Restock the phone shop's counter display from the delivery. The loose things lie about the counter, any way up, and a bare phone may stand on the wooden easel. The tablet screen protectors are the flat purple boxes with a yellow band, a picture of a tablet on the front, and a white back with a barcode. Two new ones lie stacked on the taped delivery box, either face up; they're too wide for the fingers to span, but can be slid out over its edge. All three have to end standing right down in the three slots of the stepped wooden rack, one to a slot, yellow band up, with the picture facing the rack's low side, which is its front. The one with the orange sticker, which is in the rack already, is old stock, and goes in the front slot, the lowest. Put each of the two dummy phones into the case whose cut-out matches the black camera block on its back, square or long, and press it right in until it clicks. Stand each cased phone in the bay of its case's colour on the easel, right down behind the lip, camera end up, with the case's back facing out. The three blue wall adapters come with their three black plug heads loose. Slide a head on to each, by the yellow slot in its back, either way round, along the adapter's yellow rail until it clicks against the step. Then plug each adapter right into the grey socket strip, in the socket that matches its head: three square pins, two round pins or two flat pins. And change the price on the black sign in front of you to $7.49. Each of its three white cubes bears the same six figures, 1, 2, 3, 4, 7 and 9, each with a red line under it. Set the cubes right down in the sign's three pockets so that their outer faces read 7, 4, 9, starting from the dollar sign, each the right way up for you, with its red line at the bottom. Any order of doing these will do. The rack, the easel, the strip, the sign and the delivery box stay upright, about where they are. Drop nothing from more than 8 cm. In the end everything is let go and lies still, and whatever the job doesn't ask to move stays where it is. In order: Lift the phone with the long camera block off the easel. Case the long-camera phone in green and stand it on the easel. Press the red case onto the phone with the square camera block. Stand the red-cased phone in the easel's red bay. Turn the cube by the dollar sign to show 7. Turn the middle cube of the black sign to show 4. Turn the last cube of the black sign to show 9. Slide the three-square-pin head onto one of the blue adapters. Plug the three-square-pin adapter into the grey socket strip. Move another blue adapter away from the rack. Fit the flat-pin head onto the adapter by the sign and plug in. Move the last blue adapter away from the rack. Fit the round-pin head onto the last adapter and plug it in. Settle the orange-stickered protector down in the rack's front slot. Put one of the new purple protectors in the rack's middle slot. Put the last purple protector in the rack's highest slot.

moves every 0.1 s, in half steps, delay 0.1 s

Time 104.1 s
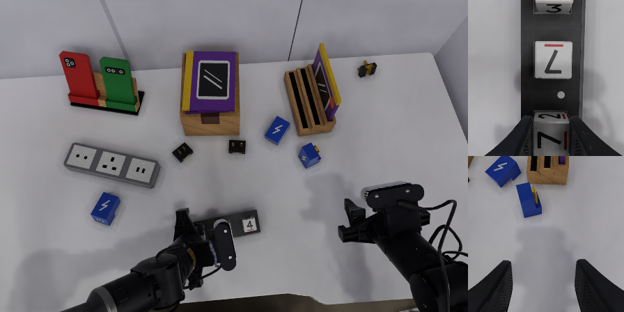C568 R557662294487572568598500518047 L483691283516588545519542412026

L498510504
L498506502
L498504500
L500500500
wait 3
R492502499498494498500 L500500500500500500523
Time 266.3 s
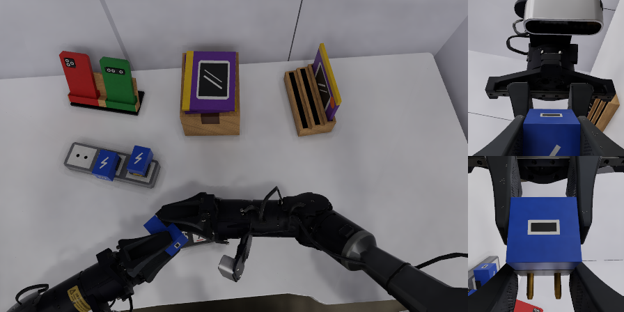C568 R473646282401512505488402513039 L477645273587493549514598489036

R500502500498500500523
R508498497498500502515
R517494491 L495506508
R547492493494502504500 L491512519492492501490
R575484493490506505500 L484514527486486501490
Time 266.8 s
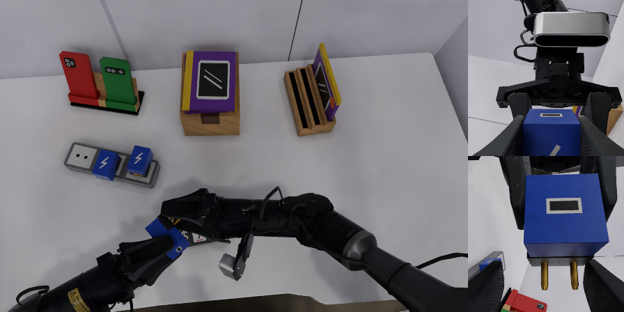C568 R474648284401514507487402514060 L478643271588491547515598490036

R590488502474526506500 L466524558468470500490
R594496508459544507500 L448532587452454499490
R593506514447560512500 L433538608438440496490
R595510524441572516500 L424540617432434493490
R600512529439576520500 L416542615428432491490
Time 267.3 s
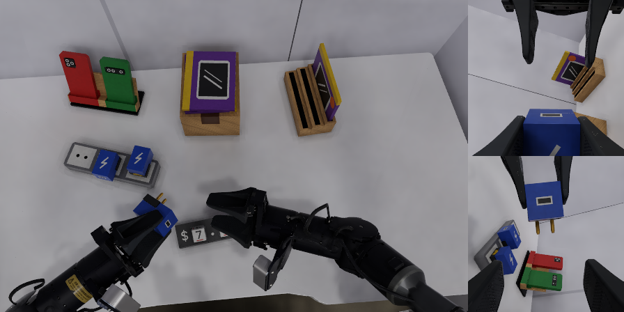C568 R493648287407516532497407538060 L470649284574506567519594471036

R604514531436576522500 L413544608427432489490
R610514527436574526500 L409550604424430491490
R615514526438572528500 L403560602420428493490
R617520522438574530500 L406560592421428489490
R619524518438574532500 L408556584423430485490
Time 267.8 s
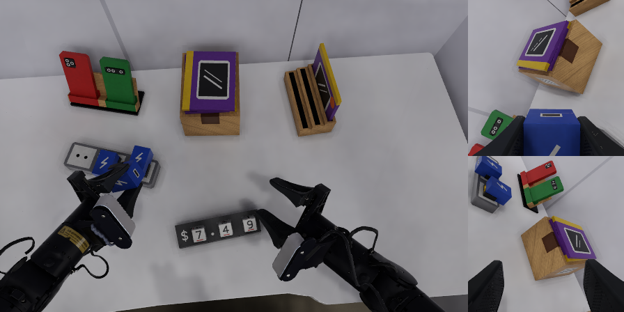C568 R516652294434528569538433564060 L453655305538540583544572446036

R619526512438574534500 L409554578423430483490
R616520508439574536500 L407554574423432481490
R610516501441574536500 L407556566423434479490
R606514497441574536500 L408556560425436477490
R601514493446572532500 L410554554430440475490
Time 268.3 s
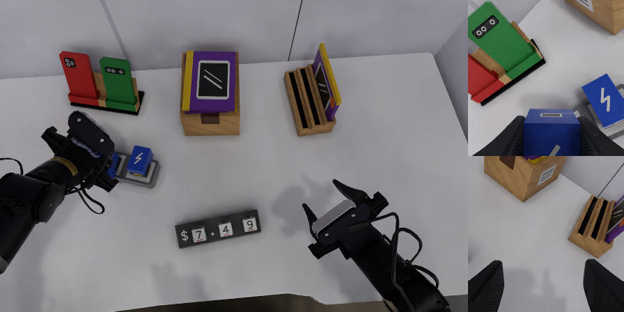C568 R541659296468554578581473552060 L435663323508576564576537447036

R595512488448568531500 L412552550434442473490
R567504490464550524500 L423552541442448474490
R542498495479532517500 L430552533448454474490
R518492501493514508500 L451554519463468481490
R510490505 L472556506475480486490
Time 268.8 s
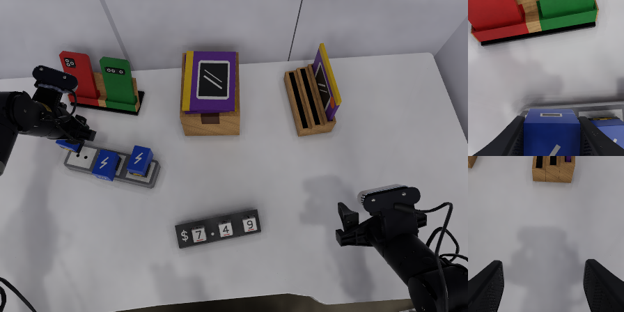C568 R557662293486573567598500520060 L418672335503594533596507471036

R503490508 L490544497486490493490
R503490508 L496532496490494495490
R501490510 L498520496494496496490
R501490510 L498516496494496498490
R501492508 L496514494494496498490
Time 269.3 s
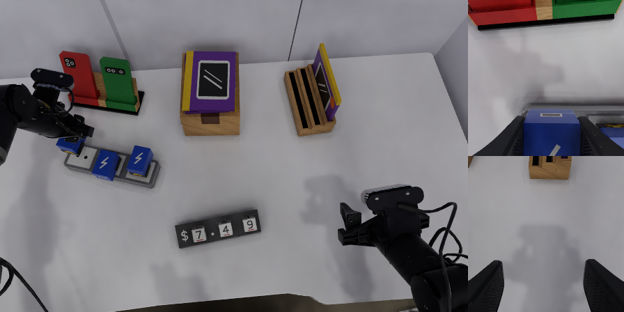C568 R557662293486573567598501519060 L416677336505596528597502476036

R502494506 L496514494494496498490
R502494506 L496514494494498498490
R502496504 L496514494494498498490
L496512494494498498490
L498508494
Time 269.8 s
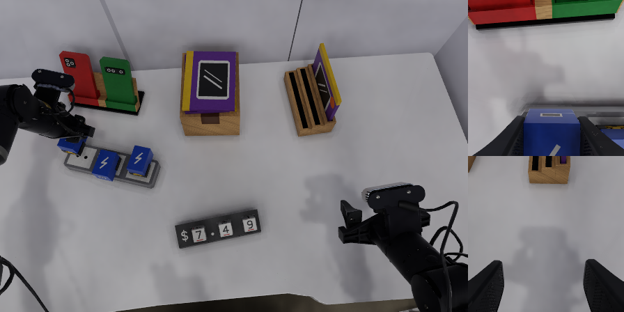C568 R557661294486572568598501518060 L416678336505596527597501477036

L498504494
L500502496
hold
hold
hold
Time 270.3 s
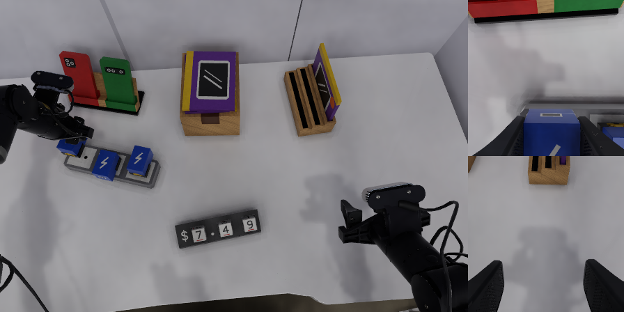C568 R557661294487572568598501518060 L415679335505597525597500477036

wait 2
L500506500
L502512500
L502518500
L502514504
L502514506
L500514506
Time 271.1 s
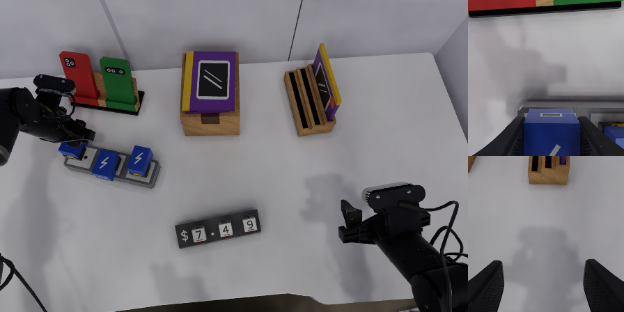C568 R557661294487572568598501518060 L415682334506597524597500477036

L502516504
L502512504
L500508504
L500502504
L502502504
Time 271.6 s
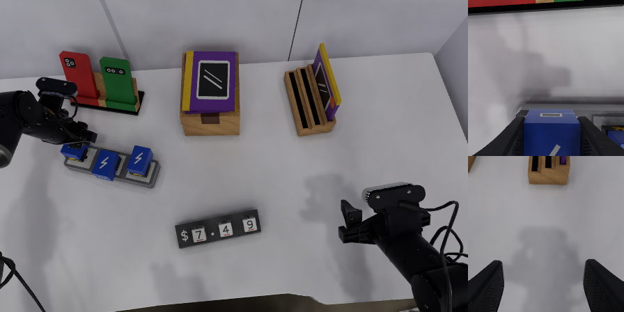C568 R557661294487572568598501518060 L416684334506597524597500478036

L500500504
L500500504
hold
hold
hold
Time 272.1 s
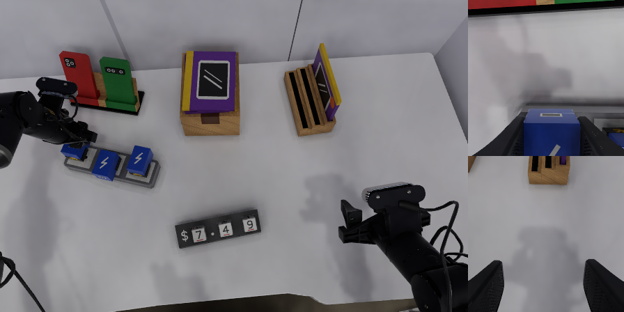C568 R557661294487572568598501518060 L415684335506597525598500478036

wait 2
L500502500
L500504500
L500506502
L500506502
L500508500
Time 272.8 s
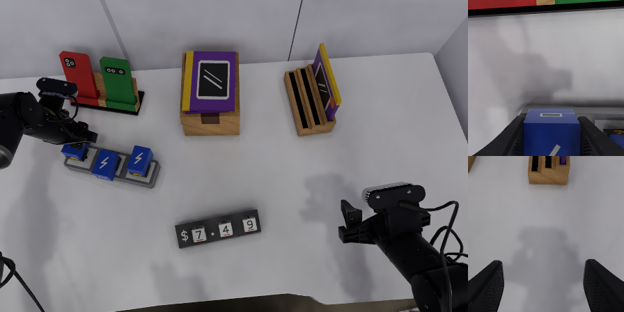C568 R557661294487572568598501518060 L415684335505597525598500478036

L502508500
L502514500
L500516502
L502514500
L500516500
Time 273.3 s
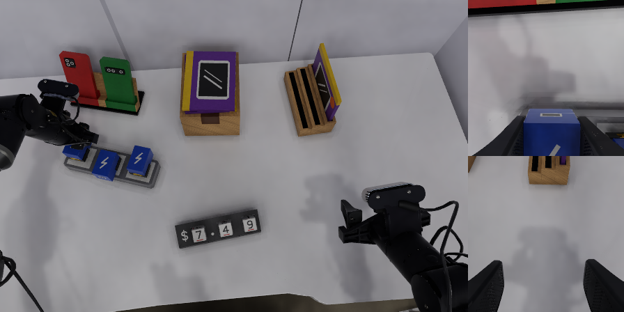C568 R557661294487572568598501518060 L415686335506597525598500478036

L500518500
L500514500
L500514500
L500514500
L500510500
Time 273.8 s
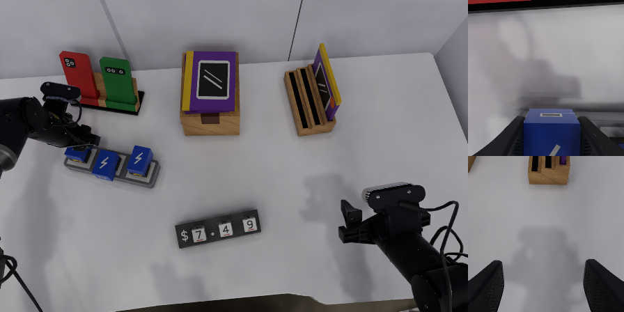C568 R557661294487572568598501518060 L416688335506597525598500478036

L500508500
L500504500
L500504500
L500504500
L500504500
L500504500
L500504500
L500504500
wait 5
R499502510504500500500 L500514494496500500490
R499504520506502500500 L499526488492500501490
R499510546514502501470 L499524488492500501490
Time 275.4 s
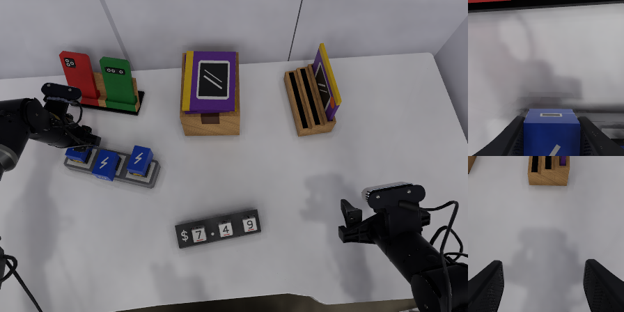C568 R557661294487571569598501518060 L416689335506597525597500478036

R497514570520504503470 L499522488492500499490
R497514570522504503483 L499524488492500499490
R497512576524504504500 L500512494496500500490
R499514580526504504500 L500502498500500500490
R501512580526504504500 L500494502502500500490
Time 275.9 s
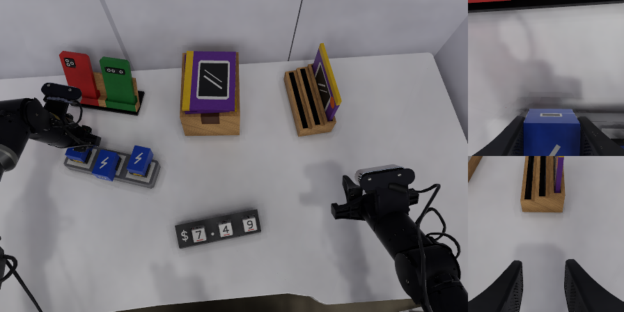C568 R557665307487562577599500517031 L416689335506597525597500478036

R500512582530502506500 L500496502
R498514584532502506500
R497508576532500508500 L500496502
R497508578534500506500 L500496502502500500523
R499510580534500508500 L500496500502500500523
